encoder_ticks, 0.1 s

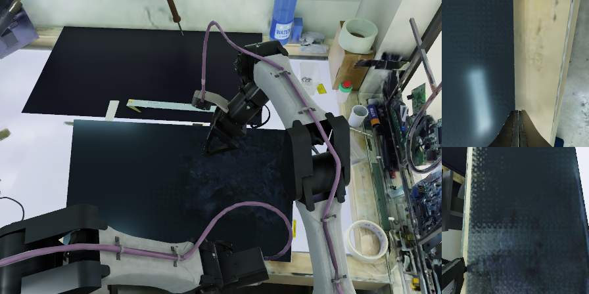R joints 20 139 131 -92 -45 -63, 366 44 142, -37 61 -70, 88 -1 -47, 86. L joints -72 88 34 -27 -25 20, 141 11 13, 45 -2 -90, -90 0 -45, 0. Camera -79 -16 804, 55 4 -84, 8 -100 0
2280,3631,3537,1001,1538,1326,86,1225,3051,2439,1743,1765,2275,0

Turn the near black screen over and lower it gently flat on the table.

2273,3711,3582,996,1540,1299,86,1230,3059,2434,1739,1778,2273,0
